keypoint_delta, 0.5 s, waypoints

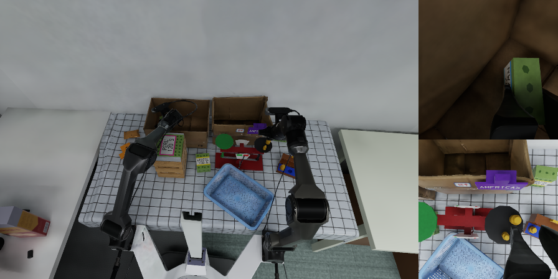R 273 768 517, 0 91 41, 100 0 0, 28. L -214 977 728, -33 83 45, 83 3 56, 28. Camera 1026, 1 84 54, 100 -2 0

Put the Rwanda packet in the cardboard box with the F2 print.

R500500500505500500496500500 L499498502473497485519499516
